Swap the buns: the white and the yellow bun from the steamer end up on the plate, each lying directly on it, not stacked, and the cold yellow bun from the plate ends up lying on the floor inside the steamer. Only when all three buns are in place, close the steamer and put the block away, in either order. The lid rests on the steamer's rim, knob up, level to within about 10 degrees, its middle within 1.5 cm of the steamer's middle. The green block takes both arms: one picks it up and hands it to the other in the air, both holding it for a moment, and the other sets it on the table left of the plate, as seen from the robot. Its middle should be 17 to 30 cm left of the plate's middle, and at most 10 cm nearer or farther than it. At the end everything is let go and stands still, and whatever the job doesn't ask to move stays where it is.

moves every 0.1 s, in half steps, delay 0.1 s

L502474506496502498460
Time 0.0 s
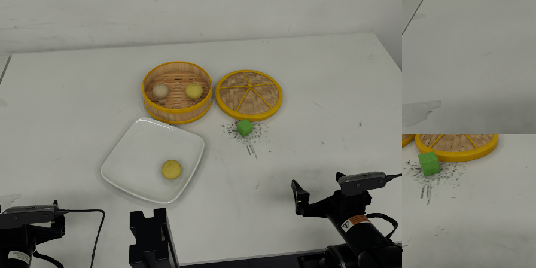C554 R569656331490541591599493514100 L409651318473539588594530515100

L505450510494502496460
L508408529490504493475
L513380543489506491494
L520372562487508489500
L523378574485508487500
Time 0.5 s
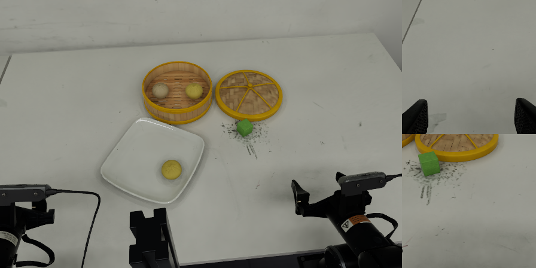C554 R569656331490541591599493514100 L411634323476547585595528511061

L526392588483508487500
L531400596483510489500
L532422592485508491500
L532440584486508493500
L530452580488508493500
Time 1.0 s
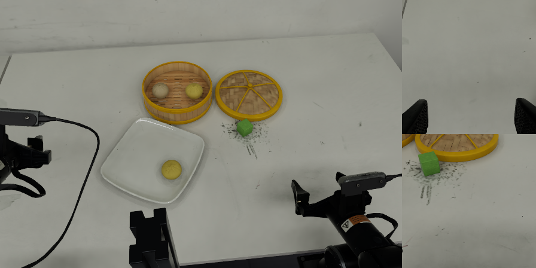C554 R569656331490541591599493514100 L415617340484558580597523503061

L522466556492504493500
L526472558492506493500
L529474566490506493500
L537472579490508493500
L530478558494506496500
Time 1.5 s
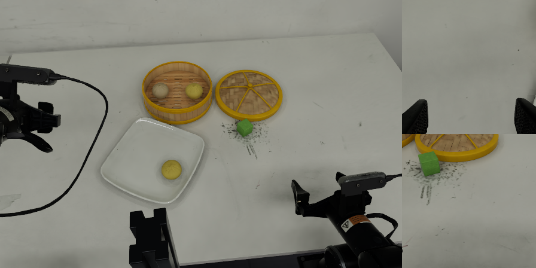C554 R569656331490541591599493514100 L420612354488565575598520498061

L532486558492508495500
L535486567492508493500
L543486579490508493500
L536490561492506495500
L538496559492506495500
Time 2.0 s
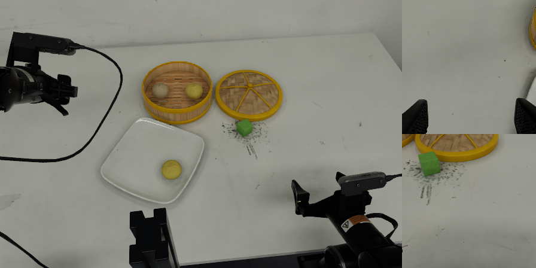C554 R569656331490541591599493514100 L426611368493571570598517493061

L542500563492508493500
L547502573492508493500
L538502555494508496500
L542506555494508496500
L546512559492508495500
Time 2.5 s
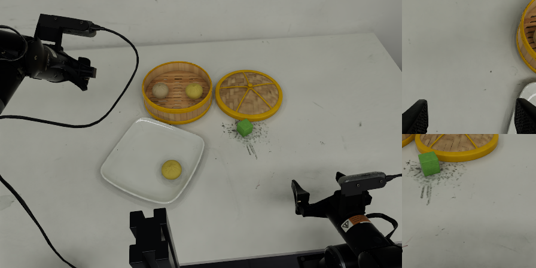C554 R569656331490541591599493514100 L432613380497575566598514488061

L553516570490508493500
L543512551492508495500
L545518547494508496500
L551522550494508496500
L558528560492510495500
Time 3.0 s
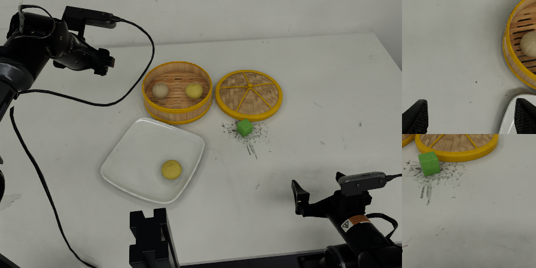C554 R569656331490541591599493514100 L440618391501580561598511483061

L545522545492508495500
L545526539492508495500
L551530542492508495500
L559538548492510495500
L548530535494508496500
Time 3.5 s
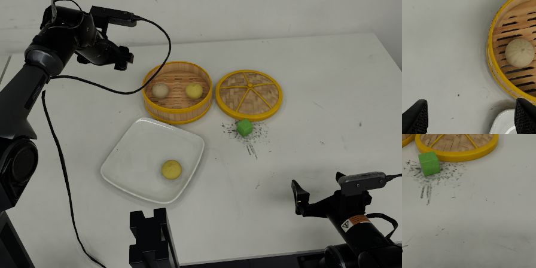C554 R569656331490541591599493514100 L450627402505584554597508478061

L548534531494508496500
L552536534494510496500
L559544540492510495500
L548534527494508496500
L546540523494508496500
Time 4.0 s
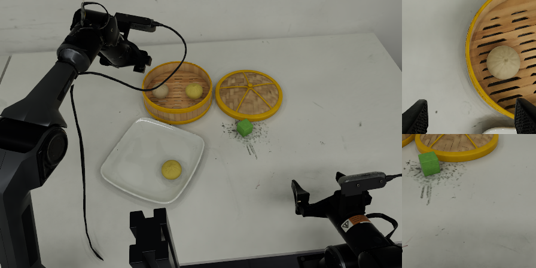C554 R569656331490541591599493514100 L457637409509587549596505473061

L548544523494510496500
L554548528494510496500
L545540519494508496500
L537534515496506496500
L531528514498504496500
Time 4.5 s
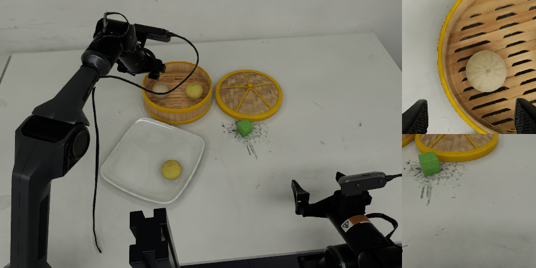C554 R569656331490541591599493514100 L465648413512589544595502469061

L527524516
L527520514
L525514510502504496500
L523508510502504496500
L521504512504504496500
